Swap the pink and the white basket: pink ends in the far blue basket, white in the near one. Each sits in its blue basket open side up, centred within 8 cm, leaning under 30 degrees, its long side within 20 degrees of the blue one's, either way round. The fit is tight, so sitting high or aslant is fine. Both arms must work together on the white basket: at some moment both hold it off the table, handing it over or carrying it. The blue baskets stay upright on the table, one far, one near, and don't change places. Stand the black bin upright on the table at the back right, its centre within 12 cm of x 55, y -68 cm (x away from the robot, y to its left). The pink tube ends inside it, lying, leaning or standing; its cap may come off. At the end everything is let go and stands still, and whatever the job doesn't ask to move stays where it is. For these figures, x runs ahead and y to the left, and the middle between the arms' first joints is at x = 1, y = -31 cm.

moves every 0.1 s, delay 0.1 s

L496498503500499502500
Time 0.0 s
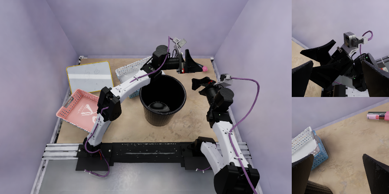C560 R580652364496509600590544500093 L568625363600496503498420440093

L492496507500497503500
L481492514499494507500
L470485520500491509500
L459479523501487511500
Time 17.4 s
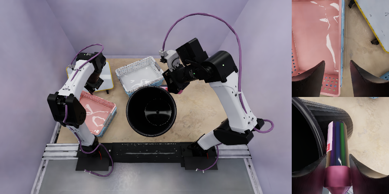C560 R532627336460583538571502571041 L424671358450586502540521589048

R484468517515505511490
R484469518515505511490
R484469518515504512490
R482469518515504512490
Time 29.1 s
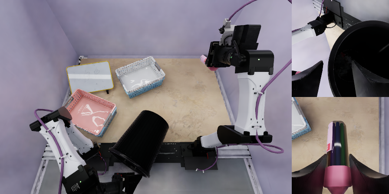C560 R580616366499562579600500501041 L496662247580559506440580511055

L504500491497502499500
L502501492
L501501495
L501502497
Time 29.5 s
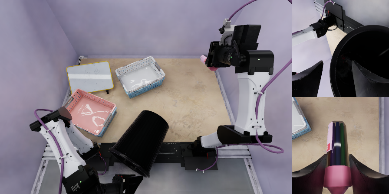C560 R580616366499562579600500501041 L497661245581558503442581509055

L500502499
hold
hold
hold
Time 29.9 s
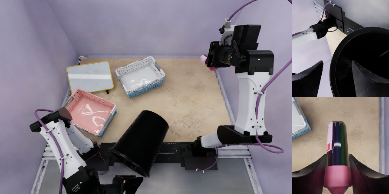C560 R580616366499562579600500501041 L497662244581558503442581509055

hold
L503500506502498500500
L506499512504495499500
L510500519505494499500
L512499524506493499500
L513497527505492498500
L510497520504494498500
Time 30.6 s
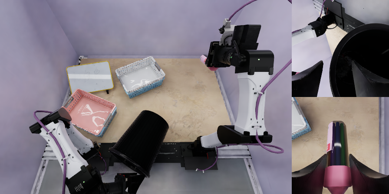C560 R580616366499562579600500501041 L499662248580559508440580510055

L508497517503496498500
L507497515502497498500
L507498515502498498500
L507497514501498498500
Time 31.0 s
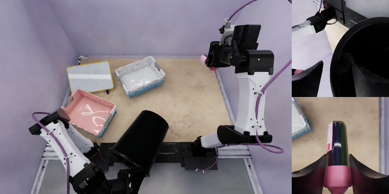C560 R580616366499562579600500501041 L501663251580559512440579511055

L506496512500499498486
L506495511499499498486
L506496511498499498489
L504496509498500498479
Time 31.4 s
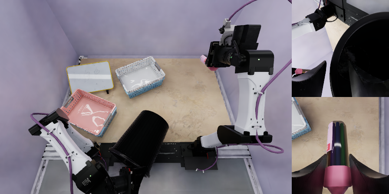C560 R580616366499562579600500501041 L503663254580558513440579512042

L503496506498500498479
L501496504499500498485
L501496503
L501496504
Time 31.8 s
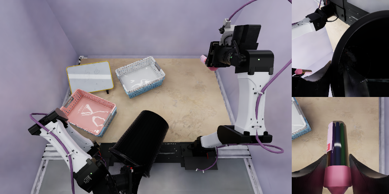C560 R580616366499562579600500501041 L503663255580558513441579512022

L501496504
L501496504
L501497503499499499491
L500499502499499499491
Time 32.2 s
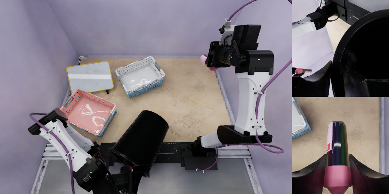C560 R580616366499562579600500501041 L503662256581557513441580511021

L500500500500500500493
hold
hold
hold
